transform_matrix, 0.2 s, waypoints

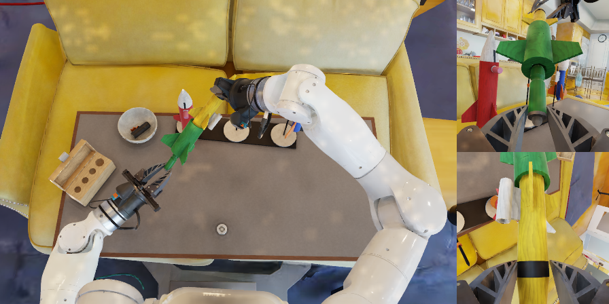R 555 33 547, 41 58 -71, 6 75 65, 30. L 408 176 380, 70 -70 11, -71 -70 8, 17. Camera -14 3 1459, 41 0 -91, 5 -100 2
right matrix: -0.911 0.065 0.408 0.555 0.312 0.754 0.578 0.033 -0.270 0.654 -0.707 0.547; gripper: 0.030
left matrix: -0.026 -0.713 0.700 0.408 0.134 -0.697 -0.705 0.176 0.991 0.076 0.114 0.380; gripper: 0.017

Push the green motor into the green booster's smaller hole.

right matrix: -0.911 0.064 0.408 0.555 0.312 0.754 0.577 0.033 -0.271 0.653 -0.707 0.547; gripper: 0.000
left matrix: -0.027 -0.714 0.699 0.412 0.136 -0.696 -0.705 0.172 0.990 0.076 0.116 0.385; gripper: 0.000
